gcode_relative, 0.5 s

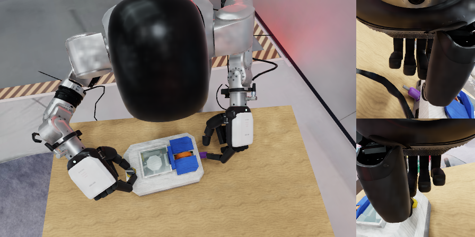R 173 -128 261, -19 54 -82, 92 40 4, 18, tips 4 94 210, -9 159 199, -14 78 131, -32 80 122, -51 87 115. L 130 108 252, 10 -86 -50, -99 -10 -1, 22, tips -58 -100 196, -70 -166 185, -50 -79 119, -66 -79 108, -83 -84 96. Camera 295 -6 895, -39 5 -92, 13 99 0

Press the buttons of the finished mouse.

T1 G91 G1 X1.5 Y-14.0 Z0.0 A0.0 B0.0 C0.0 S0.0
T2 G91 G1 X0.0 Y0.0 Z0.0 A0.0 B0.0 C0.0 S30.0
